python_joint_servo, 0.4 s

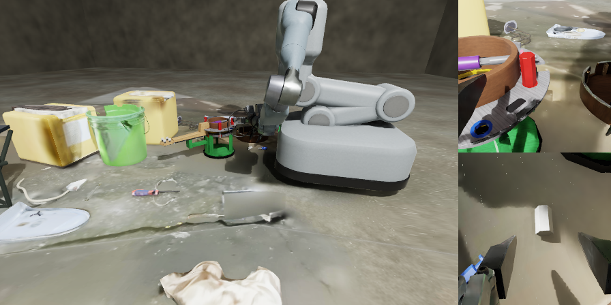R joints -78 31 -20 90 18 10 -12, 198 -191 51, 34 61 -72, 87 -49 0, 56. L joints 56 -44 52 -100 -18 -25 -24, 271 -61 233, 61 -77 -17, -78 -62 0, 100. Camera 43 1275 603, 20 -89 -40, -98 -22 0
right.servo_j([-1.369, 0.535, -0.341, 1.569, 0.322, 0.181, -0.206])
right.gripper.move(0.056)
left.servo_j([0.980, -0.767, 0.911, -1.747, -0.311, -0.438, -0.416])
left.gripper.move(0.100)

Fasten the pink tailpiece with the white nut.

right.servo_j([-1.307, 0.644, -0.363, 1.479, 0.282, 0.149, -0.234])
right.gripper.move(0.036)
left.gripper.move(0.101)
